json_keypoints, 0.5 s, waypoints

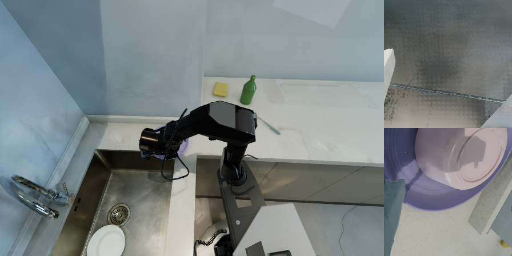R 232 -475 313, 8 -56 -82, 14 -81 57, 88. L 145 330 346, 94 0 -35, -1 -100 -3, 101. Camera 192 -59 964, -8 -59 -80, -99 13 0
{"right": {"points": [222.8, -408.1, 411.9, 224.7, -431.4, 282.3, 239.8, -519.4, 343.6]}, "left": {"points": [32.5, 330.0, 388.2, 144.2, 269.6, 344.1, 145.4, 390.5, 347.4]}}

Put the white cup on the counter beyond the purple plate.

{"right": {"points": [223.8, -403.7, 423.2, 227.6, -429.4, 294.9, 242.0, -514.0, 355.1]}}
